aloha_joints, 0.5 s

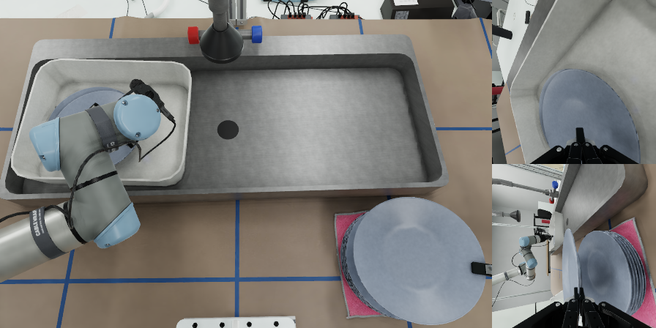R joints 14 -115 85 51 90 99, 213 -474 161, 20 91 -37, -8 -36 -93, 4. L joints -35 -125 -93 -74 -81 -26, 562 311 87, 34 51 -79, -47 -63 -61, 0. Camera 193 -13 801, 35 -2 -94, -2 -100 2
[-0.612, -2.181, -1.622, -1.287, -1.410, -0.458, 0.00, 0.247, -2.007, 1.492, 0.883, 1.578, 1.734, 0.05]

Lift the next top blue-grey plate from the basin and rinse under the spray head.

[-0.442, -2.368, -1.530, -0.955, -1.193, -0.762, 0.00, 0.247, -2.007, 1.492, 0.883, 1.578, 1.734, 0.01]
